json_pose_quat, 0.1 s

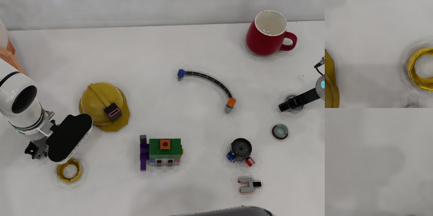R 430 -339 21, 26 7 -96, -26 97 0, 60. L 395 242 14, 9 11 -99, -75 66 0, 31. Camera 98 21 775, 43 -5 -90, -12 -99 0
{"right": {"position": [0.430, -0.339, 0.021], "rotation": [0.136, -0.131, 0.982, 0.016], "gripper": 0.060}, "left": {"position": [0.395, 0.242, 0.014], "rotation": [0.063, -0.414, 0.908, 0.029], "gripper": 0.031}}

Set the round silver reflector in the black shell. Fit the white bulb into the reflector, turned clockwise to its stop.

{"right": {"position": [0.429, -0.338, 0.020], "rotation": [0.135, -0.130, 0.982, 0.015], "gripper": 0.058}, "left": {"position": [0.395, 0.242, 0.013], "gripper": 0.028}}
